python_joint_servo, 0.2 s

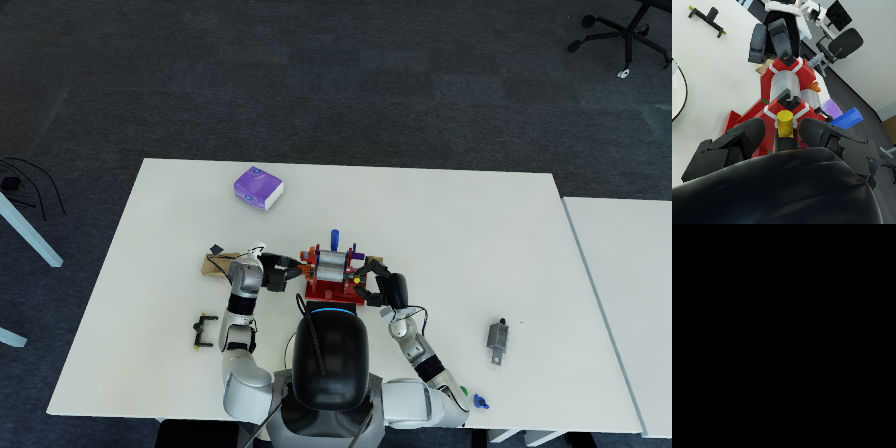R joints -12 -43 21 -22 2 3 -25, 301 -68 150, 33 91 -25, 73 -7 68, 29, tips -14 65 129, -15 102 127, -50 43 60. L joints -49 26 0 4 13 88 -59, 326 79 138, -11 -99 -1, 73 -7 -68, 21, tips 6 67 124, 8 95 129, 45 40 55. Camera -152 3 1053, 56 -1 -83, 2 -100 3
right.servo_j([-0.209, -0.750, 0.375, -0.392, 0.036, 0.056, -0.438])
right.gripper.move(0.029)
right.move_thumb(-0.014, 0.065, 0.129)
right.move_index(-0.015, 0.102, 0.127)
right.move_middle(-0.050, 0.043, 0.060)
left.servo_j([-0.853, 0.446, -0.004, 0.065, 0.218, 1.541, -1.034])
left.gripper.move(0.021)
left.move_thumb(0.006, 0.067, 0.124)
left.move_index(0.008, 0.095, 0.129)
left.move_middle(0.045, 0.040, 0.055)

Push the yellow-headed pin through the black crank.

right.servo_j([-0.211, -0.750, 0.373, -0.388, 0.037, 0.047, -0.438])
right.gripper.move(0.035)
right.move_thumb(-0.014, 0.066, 0.129)
left.gripper.move(0.000)
left.move_thumb(0.006, 0.068, 0.123)
left.move_index(0.008, 0.096, 0.130)
